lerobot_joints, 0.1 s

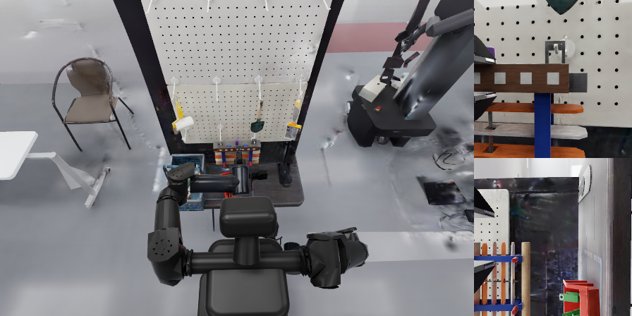R joints -24 -45 99 -104 156 31 81, 322 -120 177, 100 4 -8, -4 100 -1, 47. L joints -73 13 -97 -97 55 82 74, 573 16 349, 100 3 0, 0 0 -100, 30. Camera -156 18 1342, 57 1 -82, 0 -100 -1
{"right_j1.pos": -23.6, "right_j2.pos": -44.6, "right_j3.pos": 98.8, "right_j4.pos": -103.7, "right_j5.pos": 155.9, "right_j6.pos": 30.9, "right_j7.pos": 81.5, "right_grip.pos": 44, "left_j1.pos": -73.4, "left_j2.pos": 12.7, "left_j3.pos": -97.2, "left_j4.pos": -96.8, "left_j5.pos": 54.5, "left_j6.pos": 81.6, "left_j7.pos": 73.6, "left_grip.pos": 28}

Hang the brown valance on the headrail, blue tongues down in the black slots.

{"right_j1.pos": -23.6, "right_j2.pos": -44.6, "right_j3.pos": 98.8, "right_j4.pos": -103.7, "right_j5.pos": 155.9, "right_j6.pos": 30.9, "right_j7.pos": 81.5, "right_grip.pos": 45, "left_j1.pos": -73.3, "left_j2.pos": 12.6, "left_j3.pos": -97.3, "left_j4.pos": -96.6, "left_j5.pos": 54.5, "left_j6.pos": 81.4, "left_j7.pos": 73.5, "left_grip.pos": 0}
